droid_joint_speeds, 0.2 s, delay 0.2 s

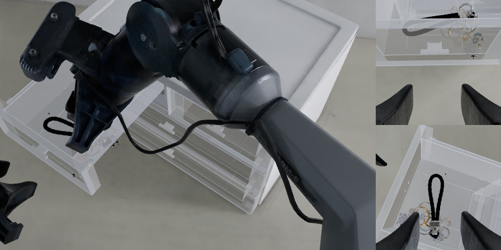R joints 48 115 -113 17 61 -40, 307 126 257, 15 55 -82, 99 -14 9, 37. L joints -10 48 -23 -30 29 43, 222 211 183, 63 -32 -70, -46 -89 0, 43. Camera 9 -50 710, 53 8 -84, 15 -99 0

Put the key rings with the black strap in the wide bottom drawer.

[0.10, 0.48, -0.43, -0.10, 0.10, 0.19, 0.63, 0.00, 0.00, 0.00, 0.00, 0.00, 0.00, 0.56]
